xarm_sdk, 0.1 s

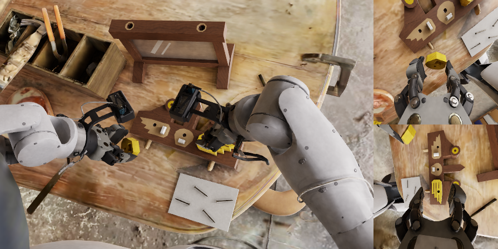R 385 31 113, -2 65 -76, 98 -13 -14, 63. L 312 215 90, 22 -30 -93, -64 -76 9, 49. Camera 179 -161 851, 26 30 -92, 27 -94 -23
right.set_servo_cartesian([385.1, 31.4, 113.0, -169.7, -39.5, 75.6])
right.set_gripper_position(443)
left.set_servo_cartesian([311.8, 215.3, 89.9, 174.2, -21.2, -38.2])
left.set_gripper_position(346)

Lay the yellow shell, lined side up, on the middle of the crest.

right.set_servo_cartesian([406.7, 33.5, 133.5, -159.7, -42.9, 65.9])
right.set_gripper_position(460)
left.set_servo_cartesian([330.6, 206.1, 99.1, 172.4, -30.3, -37.9])
left.set_gripper_position(56)
